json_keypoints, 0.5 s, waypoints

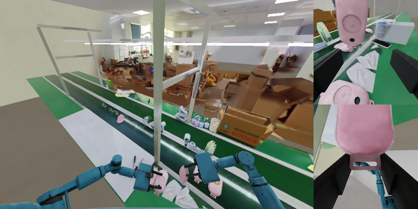R 408 -190 292, 5 88 -48, -97 -7 -22, 38. L 403 -30 184, -11 -96 -24, -99 13 -6, 68. Base. Camera 53 -4 949, 87 0 -50, 0 -100 1
{"right": {"points": [401.9, -295.0, 349.8, 436.2, -188.0, 298.4, 379.3, -191.8, 285.7]}, "left": {"points": [416.9, 86.1, 212.9, 359.8, -23.9, 181.6, 447.1, -35.4, 186.9]}, "base": [0.0, 0.0, 0.000]}

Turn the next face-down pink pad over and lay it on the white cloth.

{"right": {"points": [374.9, -293.4, 347.9, 395.9, -176.7, 327.0, 376.1, -175.2, 324.8]}, "left": {"points": [416.9, 86.0, 213.0, 360.3, -24.1, 181.7, 446.8, -35.5, 187.1]}}
